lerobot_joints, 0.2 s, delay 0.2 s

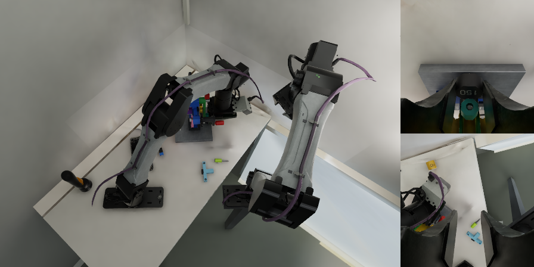R joints -22 61 76 -74 0 35, 207 -269 245, 47 -20 -86, -77 -57 -29, 32. L joints -45 129 106 -68 2 42, 295 -69 40, -4 -1 -100, -100 -5 4, 34. Camera -192 -8 837, 47 -2 -88, -2 -100 1
{"right_j1.pos": -22.3, "right_j2.pos": 61.3, "right_j3.pos": 75.9, "right_j4.pos": -73.7, "right_j5.pos": 0.2, "right_j6.pos": 35.0, "right_grip.pos": 37, "left_j1.pos": -45.5, "left_j2.pos": 129.0, "left_j3.pos": 105.8, "left_j4.pos": -68.2, "left_j5.pos": 2.0, "left_j6.pos": 41.8, "left_grip.pos": 39}

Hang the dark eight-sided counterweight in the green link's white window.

{"right_j1.pos": -22.3, "right_j2.pos": 61.3, "right_j3.pos": 75.9, "right_j4.pos": -73.7, "right_j5.pos": 0.2, "right_j6.pos": 35.0, "right_grip.pos": 38, "left_j1.pos": -45.3, "left_j2.pos": 129.2, "left_j3.pos": 105.3, "left_j4.pos": -67.9, "left_j5.pos": 2.3, "left_j6.pos": 41.7, "left_grip.pos": 23}
